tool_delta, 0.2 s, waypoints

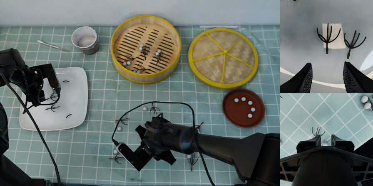R 22 804 140, -1 100 1, 70 1 -71, 23. L -363 790 328, 0 100 0, 41 0 -91, 38. Camera 855, -3 92 38, 100 3 0

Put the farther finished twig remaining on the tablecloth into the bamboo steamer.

R565518495499501499499 L500500500500500500501
